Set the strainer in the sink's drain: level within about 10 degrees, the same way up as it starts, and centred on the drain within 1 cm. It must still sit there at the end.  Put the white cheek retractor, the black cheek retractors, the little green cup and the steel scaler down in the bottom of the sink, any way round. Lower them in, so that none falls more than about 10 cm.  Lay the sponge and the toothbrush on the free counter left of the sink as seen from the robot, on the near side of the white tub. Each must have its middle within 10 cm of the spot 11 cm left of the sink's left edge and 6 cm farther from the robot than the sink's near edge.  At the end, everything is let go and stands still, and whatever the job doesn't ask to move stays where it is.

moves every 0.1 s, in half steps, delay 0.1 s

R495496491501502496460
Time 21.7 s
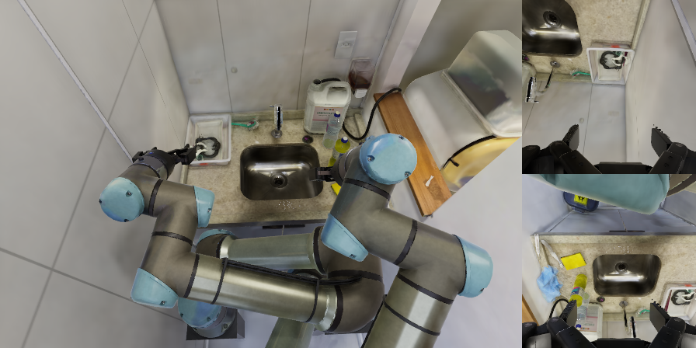C557 R543649349500588547400501497088 L433649374497556583400503494087

R491494482500504490460
R491496484499504492460
R490496488501502492460
R492494488503502492460
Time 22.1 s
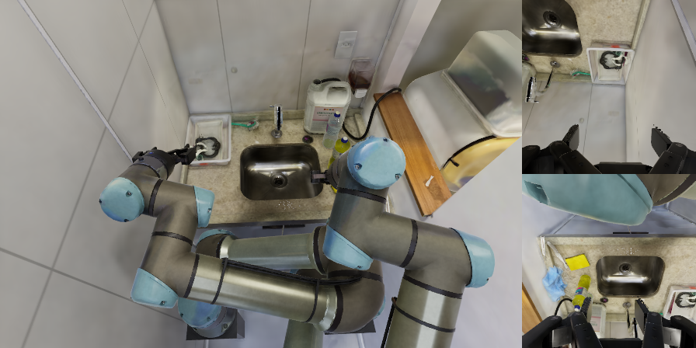C557 R541648346505588547400506499052 L433649374497556583400503494087

R490494488503502492468
R492492488503502492480
R488488488505502493500
R484482487510502491500
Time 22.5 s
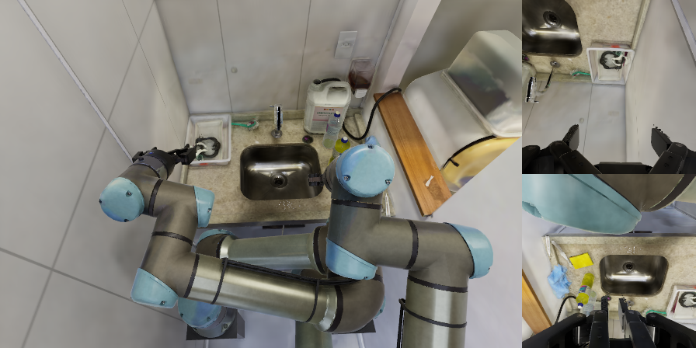C557 R539646344509587549401510501016 L433649374497556583400503494087

R481478491513504494500
R481476493517504495500
R481476493517502497500
R485482495513502498500
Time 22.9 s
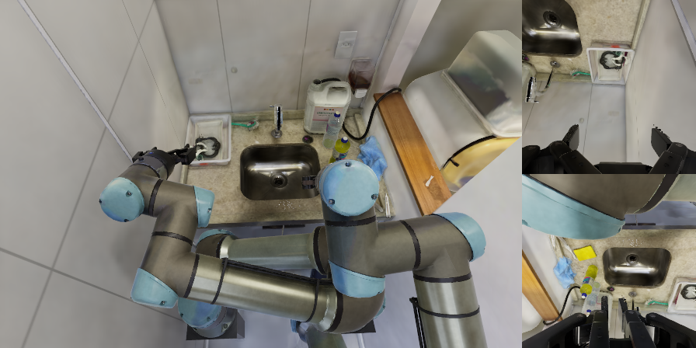C557 R536642342514582556401514504015 L433649374497556583400503494087

R492490499
hold
hold
hold
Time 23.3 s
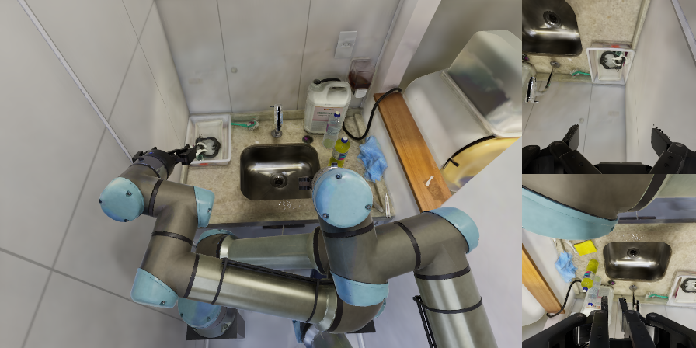C557 R535640341514579559401514505015 L433649374497556583400503494087

hold
L504498501
L514490498496502499500
L529480497490506496500
L543466495485508495500
L552456493481510495500
L561444490476510496500
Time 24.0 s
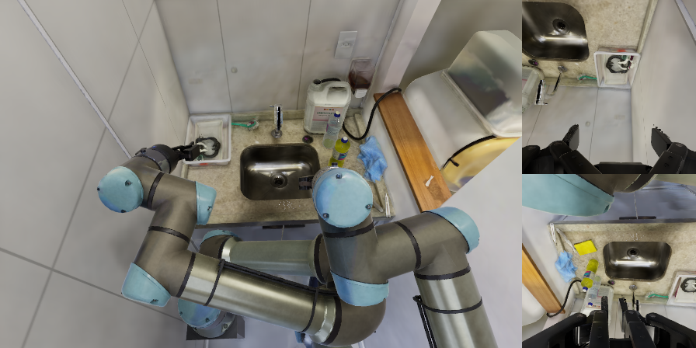C557 R535640341514579559401514505015 L438645374501561579400505497087

L563434488474510498500
L565426487474510500500
L563416486475508504500
L559408486477506506500
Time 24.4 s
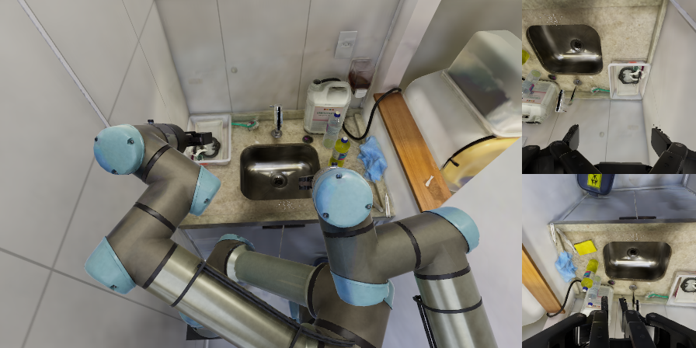C557 R535640341514579559401514505015 L450633371506573568400506503087

L558398492480504509500
L553392497486502512500
L554386503489502514500
L554382507495500515500
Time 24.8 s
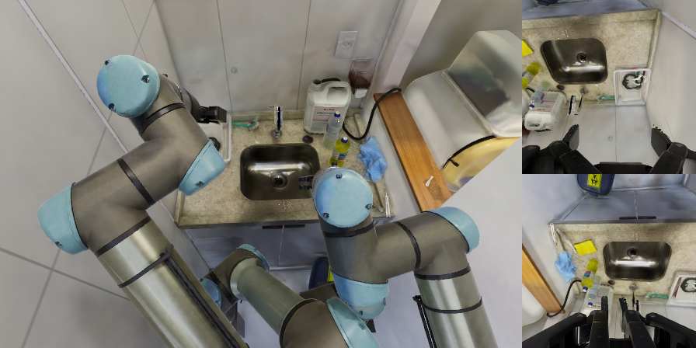C557 R535640341514579559401514505015 L460615370503581559400500505087

L557380514500498514500
L558382518506496511500
L561384521509496510500
L564388519513496506500
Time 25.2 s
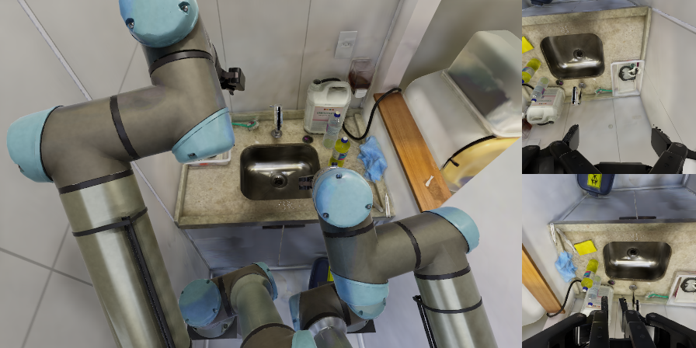C557 R535640341514579559401514505015 L471593372495580559400492503087

L566396515515496505500
L563408513516496501500
L557420510514496500500
L547434508513496498500
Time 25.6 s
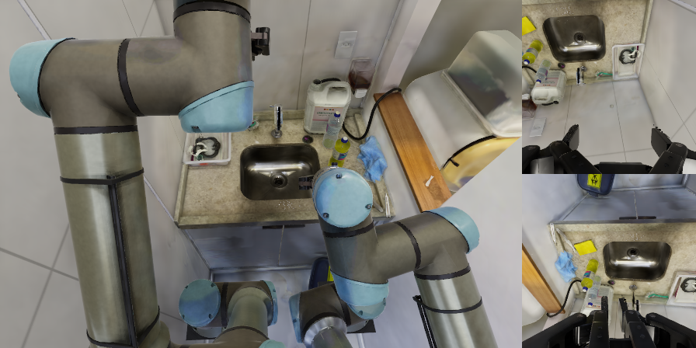C557 R535640341514579559401514505015 L482575375492575566401489500087

L538452504510498500500
L524470502506498499500
L510486502
L502496500
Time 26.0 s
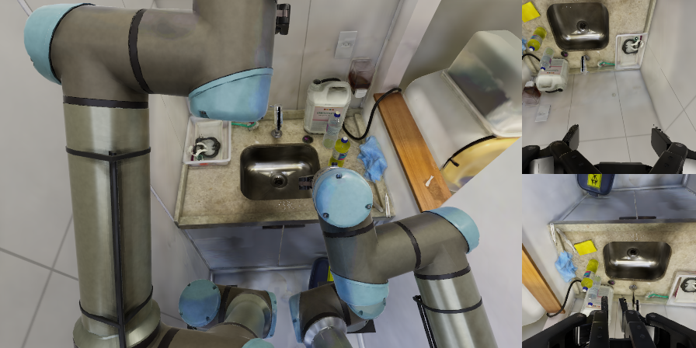C557 R535640341514579559401514505015 L488567376491571570401490498087

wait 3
R499500504
R495498519498502502500
R491498543496504501500
R486498569493508503500
